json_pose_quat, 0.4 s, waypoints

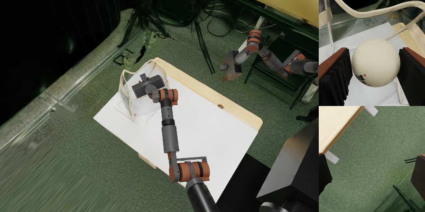R 461 -447 91, 28 2 -96, 62 -76 17, 72. L 738 -53 223, 59 -44 -68, -49 -86 13, 39. Camera 261 458 1252, 28 -38 -88, -80 -60 0
{"right": {"position": [0.461, -0.447, 0.091], "rotation": [0.039, 0.929, 0.342, 0.138], "gripper": 0.072}, "left": {"position": [0.738, -0.053, 0.223], "rotation": [0.160, 0.891, -0.209, 0.370], "gripper": 0.039}}

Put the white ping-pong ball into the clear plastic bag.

{"right": {"position": [0.459, -0.448, 0.089], "rotation": [0.039, 0.929, 0.341, 0.136]}, "left": {"position": [0.743, -0.057, 0.211], "rotation": [0.165, 0.887, -0.208, 0.378], "gripper": 0.036}}
